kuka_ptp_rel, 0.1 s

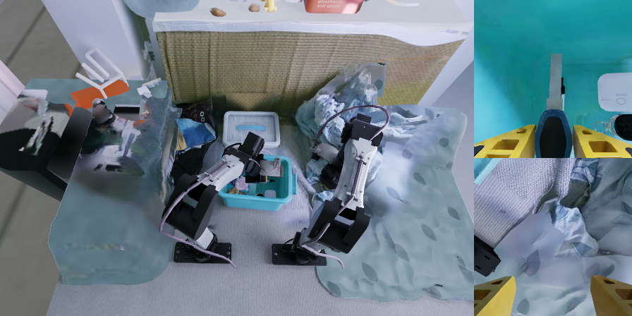R joints -23 81 83 -92 0 -68, 204 -257 219, 1 -1 -100, 71 -71 1, 54. L joints -29 86 53 -30 20 63, 275 -46 100, 21 -50 -84, -96 5 -27, 24. Camera -188 47 994, 51 1 -86, 2 -100 0

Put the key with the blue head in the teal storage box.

R: GRIP(53.0)
L: PTP_REL {A1 0.05, A2 0.85, A3 -1.03, A4 2.06, A5 0.22, A6 -0.08}
L: GRIP(20.1)
